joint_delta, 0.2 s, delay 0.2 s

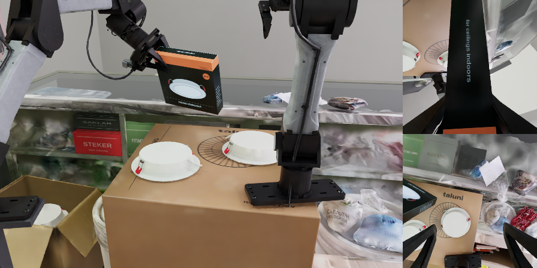R joints -14 77 99 -84 -5 -11, 274 -360 301, 47 -2 -88, -2 -100 1, 98. L joints -32 131 134 -70 47 -89, 367 -63 209, -15 -76 -63, 77 -49 41, 41. Camera -573 -47 375, 92 -11 -38, -12 -99 0

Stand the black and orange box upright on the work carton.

L514547507501542270490
